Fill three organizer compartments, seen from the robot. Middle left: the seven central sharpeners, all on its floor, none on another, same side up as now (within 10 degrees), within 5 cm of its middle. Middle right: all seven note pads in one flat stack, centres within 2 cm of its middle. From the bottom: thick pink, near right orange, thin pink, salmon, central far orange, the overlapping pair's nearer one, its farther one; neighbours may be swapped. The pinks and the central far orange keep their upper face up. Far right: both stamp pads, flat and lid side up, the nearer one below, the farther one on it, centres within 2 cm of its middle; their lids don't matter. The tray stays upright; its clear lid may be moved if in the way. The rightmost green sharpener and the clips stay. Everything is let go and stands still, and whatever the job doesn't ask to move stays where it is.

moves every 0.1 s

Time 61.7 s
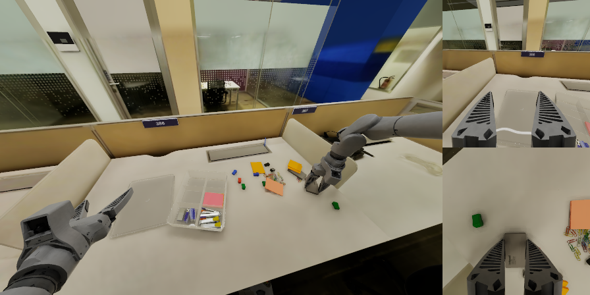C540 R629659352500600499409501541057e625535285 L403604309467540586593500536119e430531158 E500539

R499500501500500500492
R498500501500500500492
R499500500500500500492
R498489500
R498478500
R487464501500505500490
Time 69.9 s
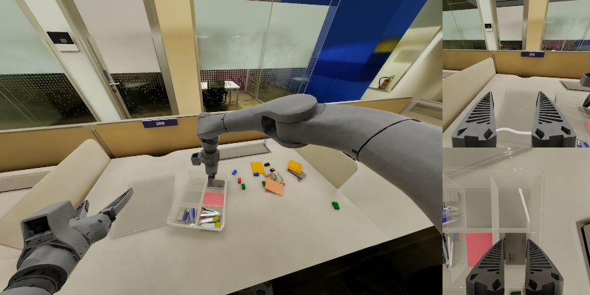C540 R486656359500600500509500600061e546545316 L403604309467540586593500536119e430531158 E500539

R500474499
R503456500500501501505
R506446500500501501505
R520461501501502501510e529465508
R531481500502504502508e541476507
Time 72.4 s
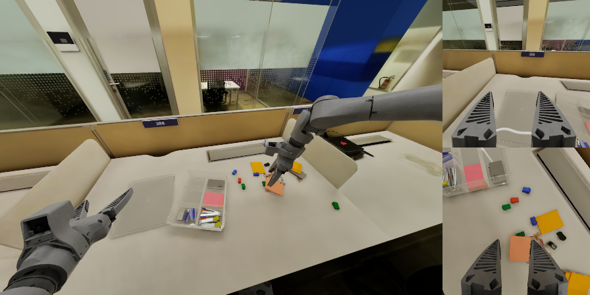C540 R566639355484598506533499594083e623526289 L403604309467540586593500536119e430531158 E500539

R526502500501503503500e515511476
R521502500501503503500e511511480
R517503498500502502500
R510502498
R506502502501501501500
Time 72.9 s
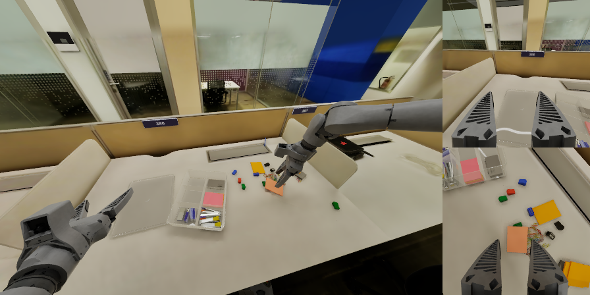C540 R574641354481598507536500593083e628529281 L403604309467540586593500536119e430531158 E500539

R506505501
R507507501500502501500
R505506500
R504505500
R503505500
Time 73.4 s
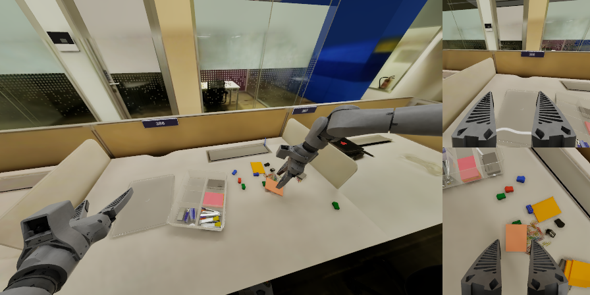C540 R576643354480598508537500593083e629531280 L403604309467540586593500536119e430531158 E500539

R504505500
R504504500500501501500
R503503501
R502502500
hold
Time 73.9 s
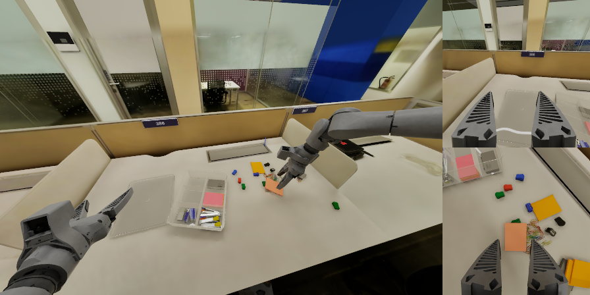C540 R578645354479597508538501593083e629532280 L403604309467540586593500536119e430531158 E500539

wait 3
R504507498498501494500
R507514497495501488500
R502517499497500491500
R498518501499500497500
R497519500
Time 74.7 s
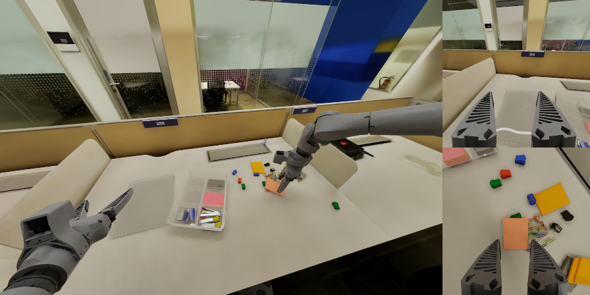C540 R580653353490599504539500592083e625532287 L403604309467540586593500536119e430531158 E500539

R496519502
R496514502
R496509501
R497504502
R497502502
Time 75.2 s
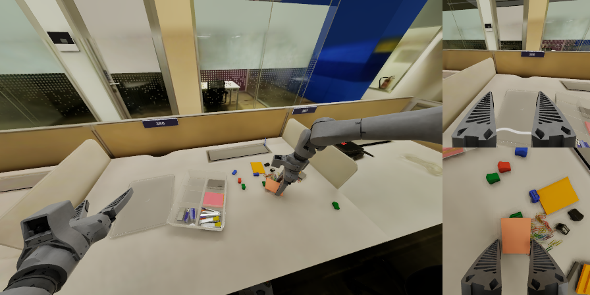C540 R579658353490599503539501592083e624535288 L403604309467540586593500536119e430531158 E500539

R497501503
R497500503
R497499503
R497498503
R497498503501500500478
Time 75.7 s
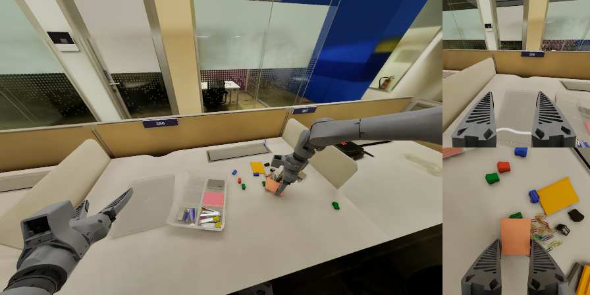C540 R579659354490599504539500592078e624535289 L403604309467540586593500536119e430531158 E500539

R498499501501500500478
R499499500500500500489
R500499499500500500490
R500500500500500500490
R500500500500500500490
R500489500
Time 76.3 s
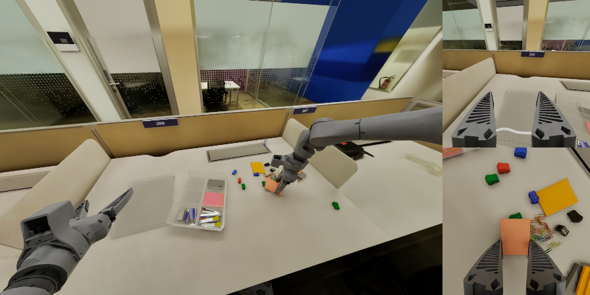C540 R579658354490599504539500592072e623534289 L403604309467540586593500536119e430531158 E500539

R500478499
R488465497500498498490
R476458495500496497490e495487508
R466466495500495497490e490491514
R467482490499495497490
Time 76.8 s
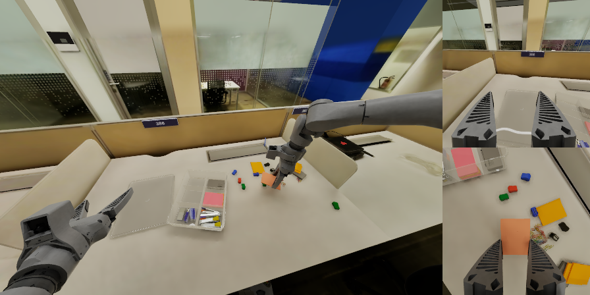C540 R569642352492600504535499594072e621529292 L403604309467540586593500536119e430531158 E500539

R468489490499495497490
R467492491499496497490
R466495491500496497490
R465497490500496497490
R465499489499496497490
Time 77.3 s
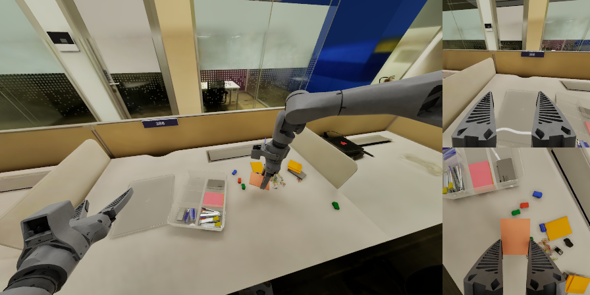C540 R551638348496600503530499596072e611528302 L403604309467540586593500536119e430531158 E500539

R465501490499495497490e470491524
R466501492499496497490e468488523
R465497498501496497490
R464498497501496497490
R465502493500496497490
